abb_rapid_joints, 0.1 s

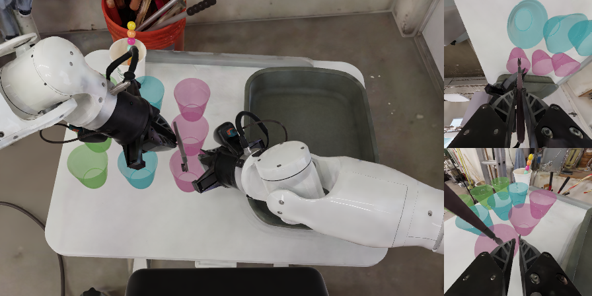R joints -34 -43 3 -114 83 26 -32, 436 23 70, 54 51 -67, 64 -77 -7, 3. L joints 8 -31 1 -108 131 -34 42, 407 67 174, 12 -61 -79, 99 13 5, 12. Camera -3 8 858, 50 -2 -87, 0 -100 3
T_ROB_R: MoveAbsJ [-33.6,-42.9,2.8,-114.5,82.9,26.3,-31.9], vmax, fine, tool0;
T_ROB_R: g_MoveTo 3.5;
T_ROB_L: MoveAbsJ [8.3,-30.5,0.8,-107.8,130.9,-33.6,42.2], vmax, fine, tool0;
T_ROB_L: g_MoveTo 11.7;

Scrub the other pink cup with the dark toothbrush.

T_ROB_R: g_MoveTo 0.0;
T_ROB_L: MoveAbsJ [11.1,-31.8,2.3,-106.2,131.9,-31.3,40.0], vmax, fine, tool0;
T_ROB_L: g_MoveTo 0.0;
